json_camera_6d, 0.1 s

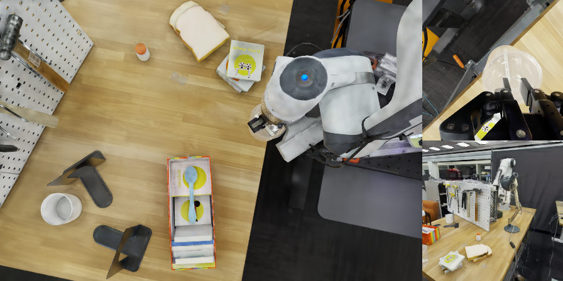R 142 -52 954, 0 13 99, -84 53 -7, 20. Camera 1063, 0 -13 -99
{"arm": {"position": [0.142, -0.052, 0.954], "rotation": [0.539, 0.835, -0.113, -0.843, 0.534, -0.069], "gripper": 0.020}}

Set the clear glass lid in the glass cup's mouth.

{"arm": {"position": [0.143, -0.051, 0.955], "rotation": [0.539, 0.834, -0.114, -0.842, 0.535, -0.068], "gripper": 0.045}}
